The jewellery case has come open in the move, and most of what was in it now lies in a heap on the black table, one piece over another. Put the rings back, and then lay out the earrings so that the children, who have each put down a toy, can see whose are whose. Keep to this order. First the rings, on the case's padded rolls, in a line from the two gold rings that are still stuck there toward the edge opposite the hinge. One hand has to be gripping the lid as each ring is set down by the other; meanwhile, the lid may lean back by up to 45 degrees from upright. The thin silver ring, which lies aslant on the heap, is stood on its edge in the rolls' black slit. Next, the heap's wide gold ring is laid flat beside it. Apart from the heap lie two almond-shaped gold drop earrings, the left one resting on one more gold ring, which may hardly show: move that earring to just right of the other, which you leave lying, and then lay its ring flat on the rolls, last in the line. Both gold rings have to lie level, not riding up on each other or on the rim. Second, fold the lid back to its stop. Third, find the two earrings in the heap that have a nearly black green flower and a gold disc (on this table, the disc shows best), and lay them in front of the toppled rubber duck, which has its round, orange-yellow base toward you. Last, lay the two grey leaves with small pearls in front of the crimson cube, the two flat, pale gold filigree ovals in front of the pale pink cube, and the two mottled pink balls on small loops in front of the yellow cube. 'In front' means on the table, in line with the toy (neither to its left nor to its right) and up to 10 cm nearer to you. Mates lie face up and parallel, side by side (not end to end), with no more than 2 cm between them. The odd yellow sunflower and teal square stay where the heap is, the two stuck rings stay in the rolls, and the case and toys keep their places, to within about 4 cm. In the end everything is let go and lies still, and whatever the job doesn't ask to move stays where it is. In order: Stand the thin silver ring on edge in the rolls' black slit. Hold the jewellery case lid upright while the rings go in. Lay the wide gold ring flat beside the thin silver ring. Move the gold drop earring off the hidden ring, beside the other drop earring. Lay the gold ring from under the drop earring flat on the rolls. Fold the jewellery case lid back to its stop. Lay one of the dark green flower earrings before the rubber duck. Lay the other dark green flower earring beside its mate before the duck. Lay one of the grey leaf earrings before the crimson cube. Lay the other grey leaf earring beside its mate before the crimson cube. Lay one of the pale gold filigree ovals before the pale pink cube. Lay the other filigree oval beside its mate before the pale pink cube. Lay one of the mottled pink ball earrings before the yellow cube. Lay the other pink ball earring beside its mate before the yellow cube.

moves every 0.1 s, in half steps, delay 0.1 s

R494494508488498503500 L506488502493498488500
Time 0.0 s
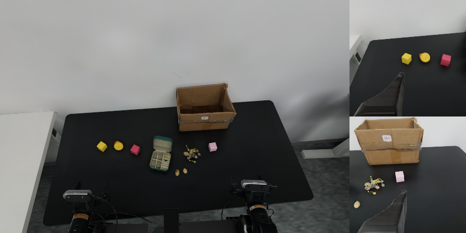C556 R570714321503541591600498497099 L418715315497537593600505502100

R485490515476494507500 L514476505483496475500
R477482531468492509500 L520462511478494463495
R468478545463490510500 L523456515476492459495
R459488560462492508500 L527460521476492457495
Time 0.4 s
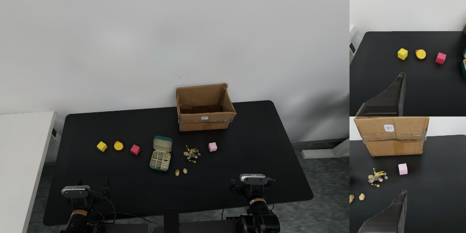C556 R568714323499555583600500501099 L420712316500546589600494503097

R451498570462492506500 L527464523474492459495
R466500553474496501500 L521474519481494469495
R466508553478496497500 L519476519483494473495
R460518554474496497500 L521478523481494473495
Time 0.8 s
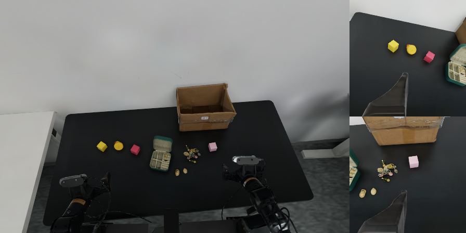C556 R561714332493571570600505505099 L423707318506557582597476509090

R455520556474496497500 L521478523483494473500
R453524558474496495495 L523478527483492473495
R451532558472498493495 L527480529481492473500
R453536556472498493495 L527480529481492473500
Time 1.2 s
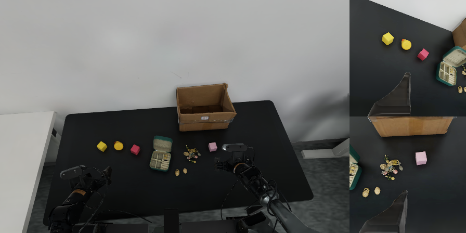C556 R554718341493581558600504507097 L426704322512564576592464516084

R456544552470500491495 L525480531479492475500
R456550550468502491495 L529482533479494475500
R458548544470502491495 L531484533479494475500
R458554540468504493495 L532486537479492473495
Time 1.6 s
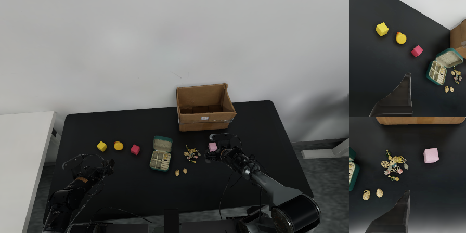C556 R547725349497589545600500507091 L429702326516570570586456524083

R458558538464506492495 L536488542477492471495
R465550528468504495495 L532490535479494475495
R463552524464502496495 L538492542477492473495
R457556524460500498495 L542494548473490471495
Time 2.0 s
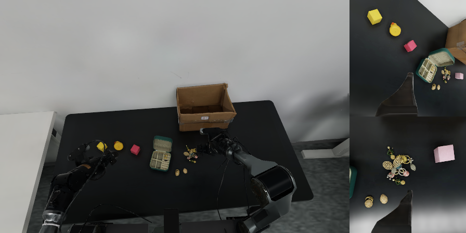C556 R539735357501596526600497504084 L434700333524576560577448536077

R467544517468500499495 L534494538479492477500
R463544510466500502495 L538498540477492475495
R459548512462498504495 L544502546473492473500
R449552512456496510495 L551506558467490469495
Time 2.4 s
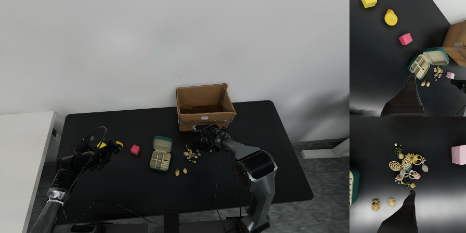C556 R532743361501600509600499505077 L439701340531581551568444548071

R450554506455494514495 L555510561465488466500
R468536499467496511495 L557516561463488468495
R486516495482498505495 L559520561463488468495
R498504496492500502495 L559524559463486468495
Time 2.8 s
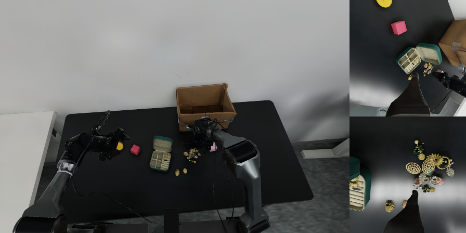C556 R525751363495599489600506506071 L447704351541583537555445563064

R502500498496500500495 L562528557463486470500
R504500498496500500495 L562534555461488470495
R504500498496500500495 L562538553461488470495
R504500498498500500495 L547526534473492479500
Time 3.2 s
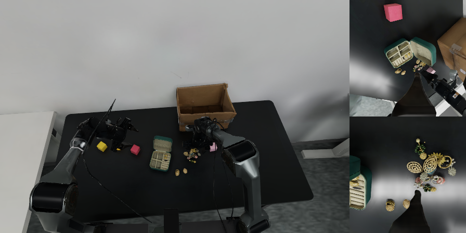C556 R524751362495599488600506506065 L454709360550583526542451576059

R502500498498500500495 L547528530473492481495
R500502500500500500495 L551532534471492479495
R500500500500500500495 L543526528475494483500
R500500500500500500495 L543530524475494483500
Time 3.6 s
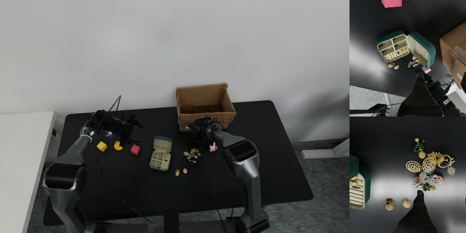C556 R525751362495599487600506506058 L461716368558580514531462587053

R500500500500500500495 L541530522475494483500
R500500500500500500495 L541530522475494483500
R500500500500500500495 L533518514483496487500
R500500500500500500495 L530514509484498489495
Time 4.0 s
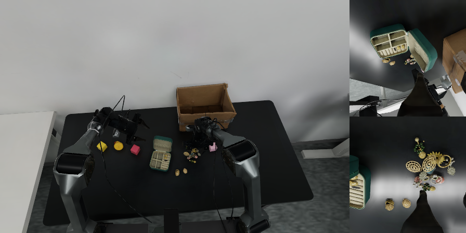C556 R525751362495599487600506506052 L466722372563577508525471592053

R500500500500500500495 L528512507486498489495
R500500500500500500495 L528512507486498489495
R500500500500500500495 L526512503488500491500
R500500500500500500495 L524508503490500492500
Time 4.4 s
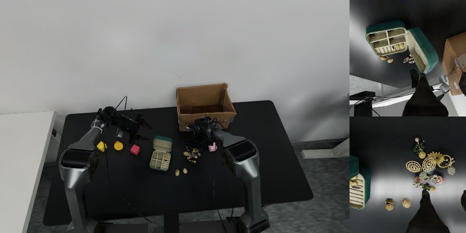C556 R525751362495599487600506506045 L469726374567575503521477595047

R500500500500500500495 L522506503490500492500
R500500500500500500495 L522506503490500492500
R500500500500500500495 L522506503490500492500
R500500500500500500495 L520502501492500494500
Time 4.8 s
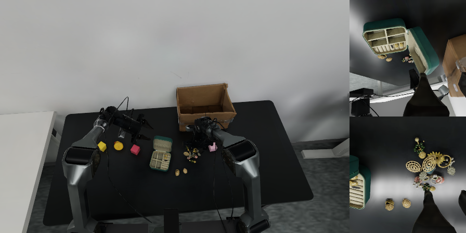C556 R525751362495599487600506506039 L470729375569573500520481596046

R500500500500500500495 L516498499494500496500
L514494497
L512492497
L512492497
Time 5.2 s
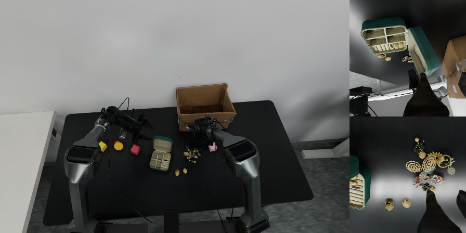C556 R525751362495599487600506506034 L471730375569572500518483597046

L512492497
L510494496
L506496496
hold
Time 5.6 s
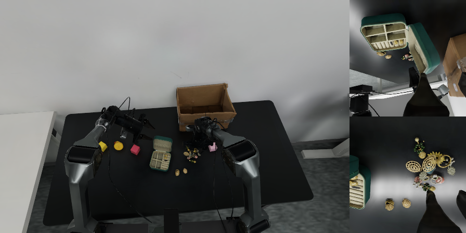C556 R525751362495599487600506506034 L472729375570572499519483597046

hold
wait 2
R500510502504488500500
R498518504510476500500
R498526506514466501500
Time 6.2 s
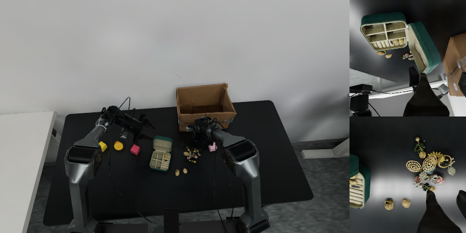C556 R525751362495599487599506509034 L472729375570571498519483597046

R498532506514462501500
R498534504512466501500
R496532500510470498500
R496526498508478498500
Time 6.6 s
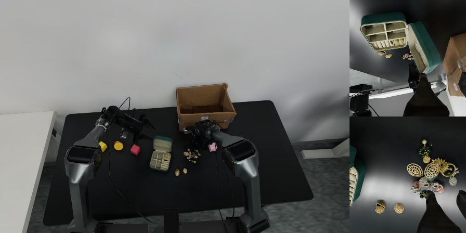C556 R525754364495600492597507524034 L472729375570571498519483597046

R496524496506486498500
R496524496504492498500
R498524496
R498522496
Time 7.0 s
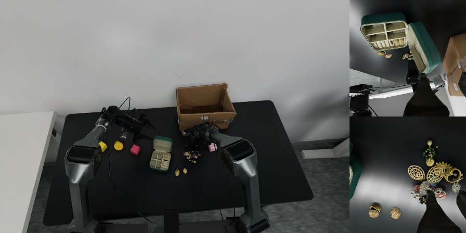C556 R525758364495600495595506532034 L472729375570571498519483597046

R498518494
R498516494
R498512494
R498510494
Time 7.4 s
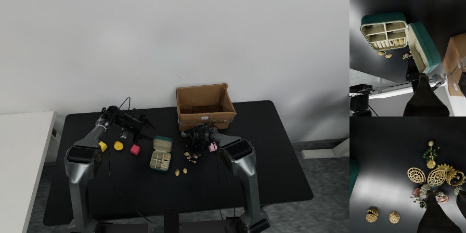C556 R525760364495600495595506532034 L472729375570571498519483597046

R498506494500496498495
R498506494500496498495
R498506494500496498494
R498506494500496500494
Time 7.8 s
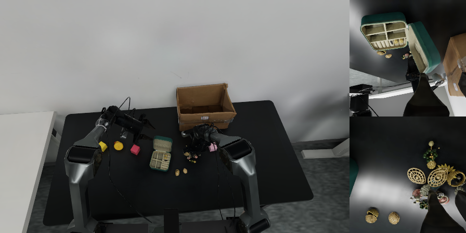C556 R525761364495600495595506532030 L472729375570571498519483597046

R498504496500498500494
R500504498500498500494
R500502498500500500494
R500500498500500500494
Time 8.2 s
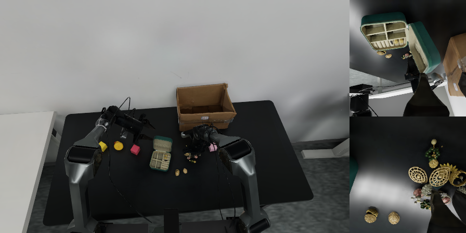C556 R524761363496600495594506533021 L472729375570571498519483597046

R500500500500500500494
R500500500500500500494
R500500500500500500495
R500500500500500500495
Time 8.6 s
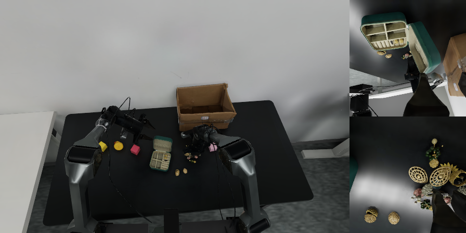C556 R524761363496600495594506533018 L472729375570571498519484597046

R500500500500500500507
hold
hold
hold
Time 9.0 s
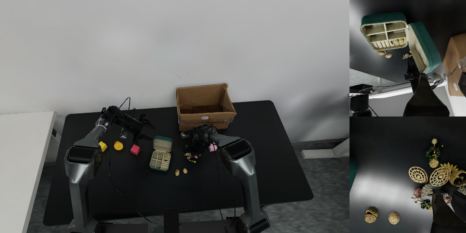C556 R524761363496600495594506533018 L472729375570571498519484597046

R500488500
R500478500
R496456500502502504500
R492436500506504508500
R480440497513512519500
R470456495519518529500
R462470494524522535500 L516512503
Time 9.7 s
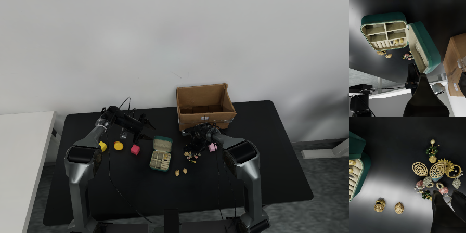C556 R524754363493600498594508533018 L472729375570571498519484597046

R456474502530524535500 L530524503
R452476504535526532500 L536532504
R448478504537526530500 L534538508
R444480503541526524500 L528536507
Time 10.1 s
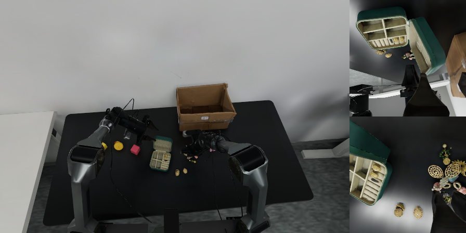C556 R517752360474595516595522522018 L477731374570571497520484597046

R442482503545526520500 L526536507
R442482505548524512500 L524536507
R444482505550522506500 L524536507
R448480506550522498500 L516528507
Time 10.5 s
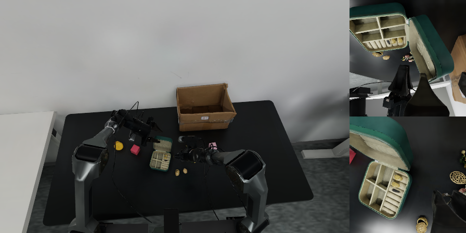C556 R507751359469586540595526516018 L482735374570571497519484597046

R452484504548520492500 L508518506
R460492500547522486500 L502512506502498500495
R464494498545522484500 L498510508502498500495
R464494500545522482500 L498510506502498500495
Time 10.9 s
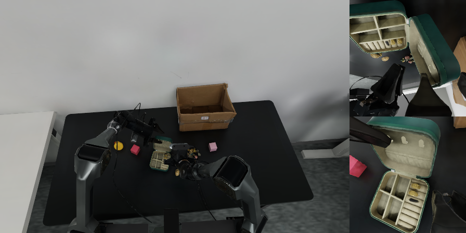C556 R498750357478574564598517513018 L483737374571571497519485597043

R462490506543524484500 L498510506502498502495
R474488509531518489500 L498508506502500502495
R480490507526518491500 L498506504502500500495
R480492505524518493500 L498502502502500500495
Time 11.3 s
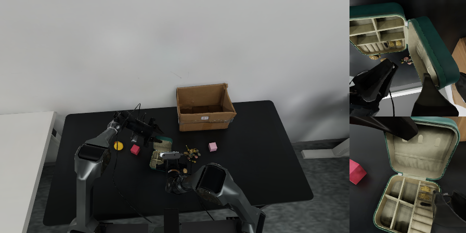C556 R492751356491560579600505507018 L483738375570571498518484597036

R480492505524520493500 L498500502502500500495
R484492501518514495500 L500498500500500500495
R486492501516514497500 L500498500500500500495
R486494503516516497500 L500498500500500500495
